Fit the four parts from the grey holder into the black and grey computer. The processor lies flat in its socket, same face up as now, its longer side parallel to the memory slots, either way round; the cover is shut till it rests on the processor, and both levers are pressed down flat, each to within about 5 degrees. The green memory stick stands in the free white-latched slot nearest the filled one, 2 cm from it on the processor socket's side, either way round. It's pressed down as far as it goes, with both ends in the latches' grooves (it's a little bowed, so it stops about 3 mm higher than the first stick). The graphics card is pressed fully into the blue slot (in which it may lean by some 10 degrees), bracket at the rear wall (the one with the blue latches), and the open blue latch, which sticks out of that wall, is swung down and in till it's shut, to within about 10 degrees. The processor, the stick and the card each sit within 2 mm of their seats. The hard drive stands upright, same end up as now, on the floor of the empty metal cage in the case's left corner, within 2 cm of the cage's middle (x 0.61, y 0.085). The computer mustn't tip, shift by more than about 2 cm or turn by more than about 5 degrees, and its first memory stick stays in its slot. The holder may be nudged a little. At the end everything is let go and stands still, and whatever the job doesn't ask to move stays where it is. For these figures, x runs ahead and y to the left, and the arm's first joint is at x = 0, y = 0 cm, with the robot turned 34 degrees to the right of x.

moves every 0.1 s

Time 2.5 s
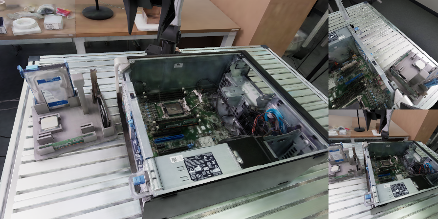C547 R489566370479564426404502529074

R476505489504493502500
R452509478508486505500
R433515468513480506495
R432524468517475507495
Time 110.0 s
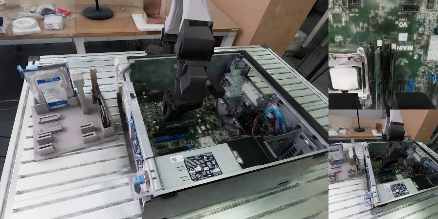C547 R512621348505600497531495405013

R497495499
R497495499
R497495499
R497484499
R498473499
R499470499499507501500
R501469499499513501500
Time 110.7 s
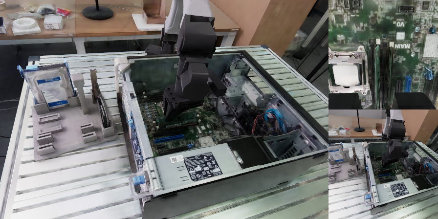C547 R512617348505600497528496404013

R502476502499520501500
R502484505501525500500
R504490506502527500500
R505493505502528500500
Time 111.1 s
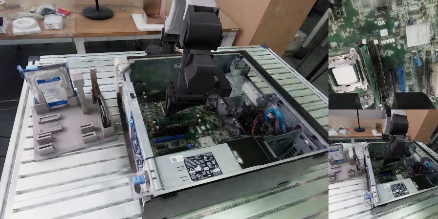C547 R512612347504600494508494400013

R505498505503529500500
R505500507503529500500
R505500507503530500496
R505498506503530500500
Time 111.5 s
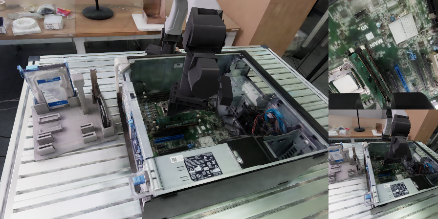C547 R513613348503600496481496402008

R505497504502530500500
R505498504502529501500
R505498506503529501500
R505499506503529500500
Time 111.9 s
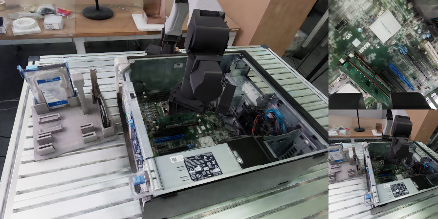C547 R514613349502600496456497410008

R506498505503530500500
R505498505503530500500
R505498505503530500500
R505499505503530500500
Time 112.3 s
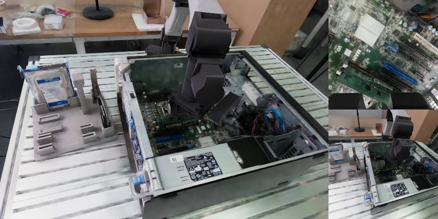C547 R516612349502600497434499425008

R505499506503530500500
R505499505503530501500
R505498505502529501500
R505498505502529501500
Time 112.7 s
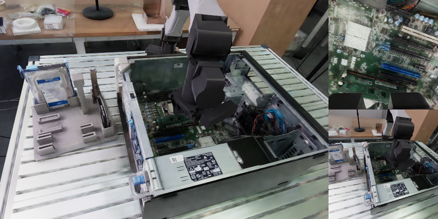C547 R518612350501600498416500445008

R505498505502530500492
R505499504502530500492
R502499502502523500500
R500499502502515500500
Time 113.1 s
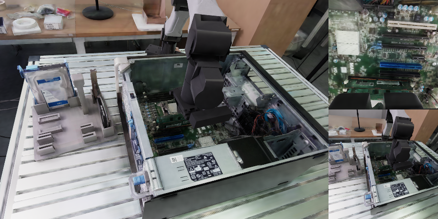C547 R520612351501600499406500466000

R500499501502508500500
R499499501502505501500
R499499500501504501500
R499499500501503501500
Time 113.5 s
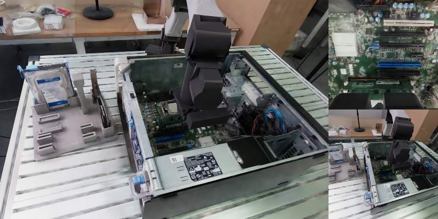C547 R520612351501600499405500470000

hold
hold
hold
hold
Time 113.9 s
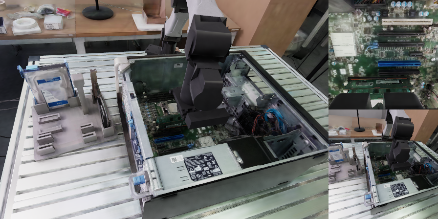C547 R520612351500600500404500472000

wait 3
R500504500
R500508500
R499511500500501500500
R499515500
R499518500
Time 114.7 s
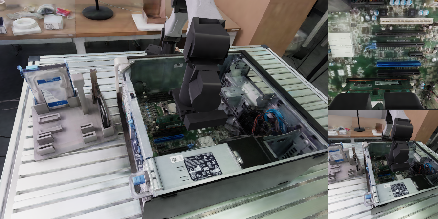C547 R519614351499600500404500472000

R499520500
R500518500
R500517499
R500517499
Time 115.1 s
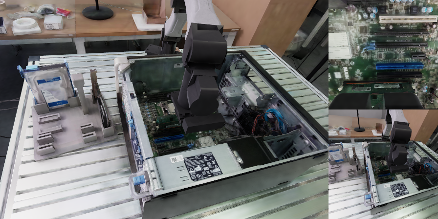C547 R519616352499600501404500473000

R500519499
R500521499
R500521501
R500521503
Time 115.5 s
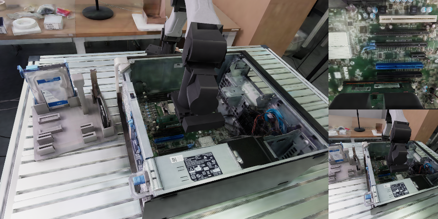C547 R519616352499600500404499473000

R500521503
R500521503
R500521503
R500521503
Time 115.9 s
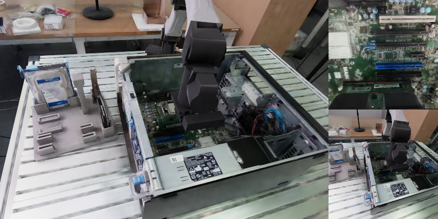C547 R519616352499600499404499473000

R500521503
R500521503
R500521503
R500521503
R500510502
R500500502501501500500
R500489503501501500514
R499478504501501500507
R499471514501500500529
R498468525502500500518
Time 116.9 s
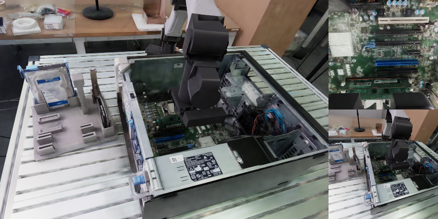C547 R519612352499600499404499473021

R498475525502500500519
R499478519
R499483510
R500490506
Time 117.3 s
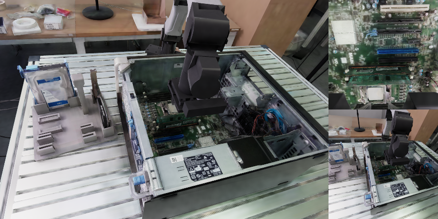C547 R518608357499600501404500474030

R500492506
R500492506
R500491504
R500492501
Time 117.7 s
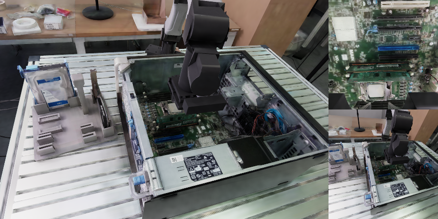C547 R518607358499600501404500474030

R500495500
hold
R500502500
R500502500
R500502500
R500502500
R500502500
R500502500
R500502500
R500502500
R500502500
R501502500
R501502500
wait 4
R500475500497499500500
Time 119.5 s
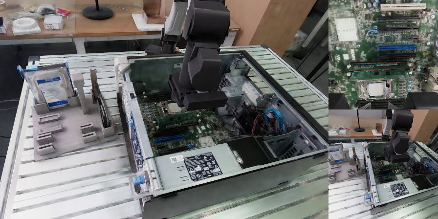C547 R518605358499600500404499474030

R499448499494499499500
R484428496486497499500
R469419494479496499500
R445438498482495500500
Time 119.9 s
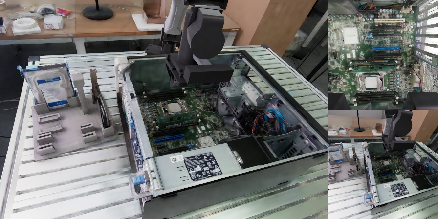C547 R512589356500599487404496473030

R430454498485493500500
R423474493488491500500
R422487491491489500500
R425496488491487500500
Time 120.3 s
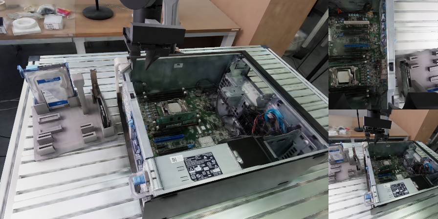C547 R485580354499597475404492473030

R427505485491486499500
R439528487497486496500
R449545486501487493500
R472558488502488494500
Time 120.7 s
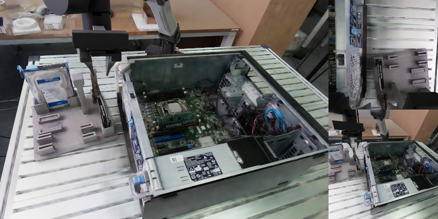C547 R463589352504597474405496468030

R490564491501490495500
R503549492498492497500
R501527485492495501500
R496498476486496504500
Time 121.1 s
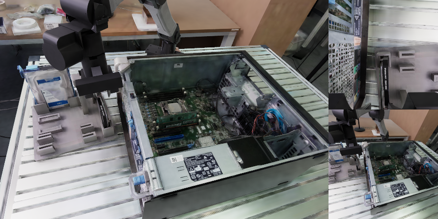C547 R463609356513598486407507463030

R496490476486497504500
R498488481489497503500
R499487487492498503500
R501487490493498502500
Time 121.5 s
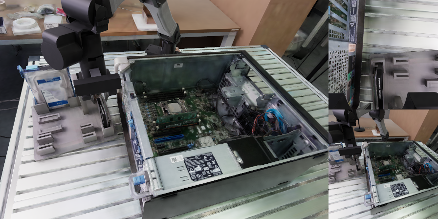C547 R462610352511597479407502462030

R501487492494498502500
R502487493495498502500
R501490495496499501500
R501495497
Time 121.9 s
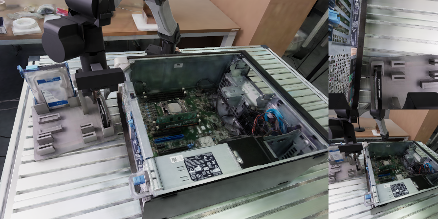C547 R462607350510596474408499461030

hold
R499502501
R499502501
R500502501
R500502501
R499502501
R499502501
R500502501
R500502501
R500502501
R500502501
R500502501
R500502501
R500502501
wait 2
R501508500500499499500
R501514501498499498500
R501519501497499498500
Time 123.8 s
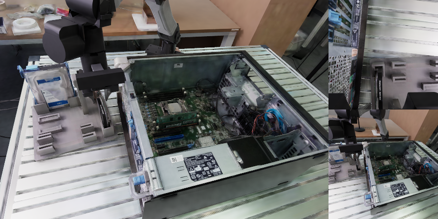C547 R463609351512596475408501460030

R501519500496499498500
R498509495494499500500
R495498491492499502500
R495496492492499502500
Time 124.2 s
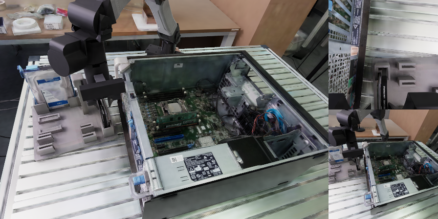C547 R464616352515596475409504460030

R497497494493499501500
R497498496493499501500
R496498496493499501500
R496495495493499502500
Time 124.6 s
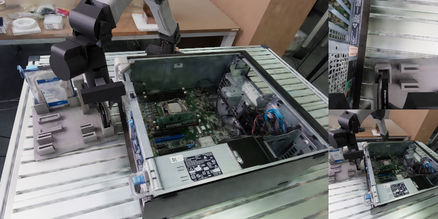C547 R464619352516595474409505459030

R496491494493499502500
R496488494493499503500
R496487495494500503500
R496487496495500502500
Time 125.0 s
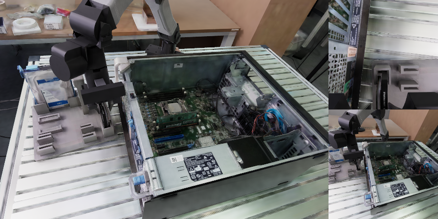C547 R464619351516595473409504459030

R496487496495500502500
R497489497496500502500
R498492498497500502500
R499498499
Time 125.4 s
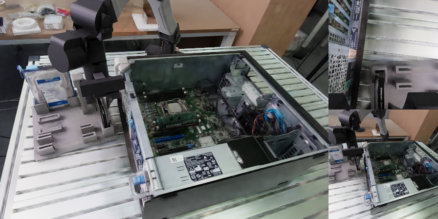C547 R463615350514594468409500459030

R500502501
R501504501
R501504501
R501503501
R501503501
R501503501
R501503501
R501503501
R500503501
R500503501
R500503501
R501503501
R500503501
R500503501
R500503501
R500503501
R500503501
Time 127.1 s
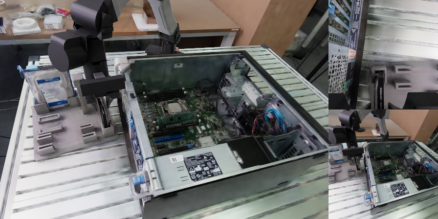C547 R463616350514594468409500459030

R500502501501500499470
R500502501501500499470
R500501501500500500484
R500500501500500500489
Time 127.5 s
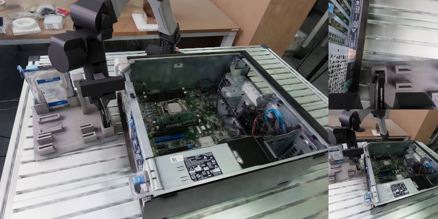C547 R463616350514594468409500459012

R500500501500500500489
R500500501500500500489
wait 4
R501493501
R500485501
R500478501
R500471500
R500460500
R499452499
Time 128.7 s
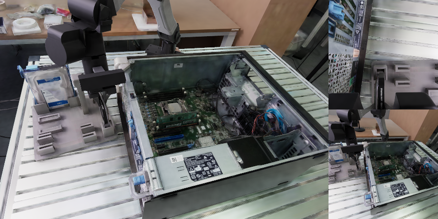C547 R463610350515594469409501458012

R499435499499499501490
R500423500
R506415502493496504490
R513415506488493507490
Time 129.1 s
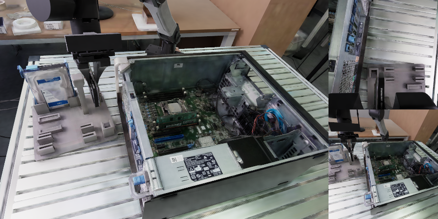C547 R461588347511592463410494457012

R535430508489482509490
R550433501487472511490
R566442490486462513490
R574456487488457512490
